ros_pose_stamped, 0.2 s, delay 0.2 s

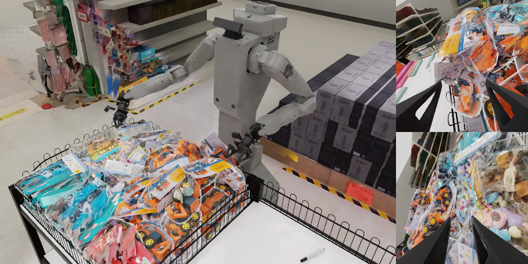R 551 -506 294, 71 53 -46, 1 -66 -75, 40. L 358 236 315, 93 -2 -36, -14 -95 -30, 89. Camera 1569 1067 1482, -62 -55 -56, -67 75 0
right_pose: {position: {x: 0.5510, y: -0.5059, z: 0.2942}, orientation: {x: -0.840, y: 0.153, z: -0.355, w: 0.381}}
right_gripper: {position: 0.0401}
left_pose: {position: {x: 0.3581, y: 0.2365, z: 0.3146}, orientation: {x: -0.813, y: 0.141, z: -0.559, w: 0.084}}
left_gripper: {position: 0.0892}

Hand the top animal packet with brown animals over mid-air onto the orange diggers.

right_pose: {position: {x: 0.5598, y: -0.5133, z: 0.2729}, orientation: {x: -0.839, y: 0.157, z: -0.354, w: 0.381}}
right_gripper: {position: 0.0398}
